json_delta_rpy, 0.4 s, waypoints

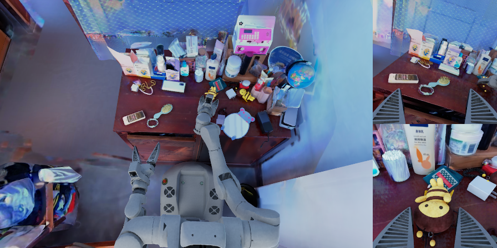R 713 -71 33, 74 -18 -65, -23 -97 0, 84. L 361 264 179, 94 0 -35, 11 -96 27, 119. Camera 77 51 1323, 34 1 -94, 4 -100 0

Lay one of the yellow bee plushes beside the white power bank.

{"right": {"position": {"x": 6.1, "y": 0.1, "z": -1.4}, "rotation": {"roll": -0.2, "pitch": -0.7, "yaw": 0.2}, "grip": 0.72}}
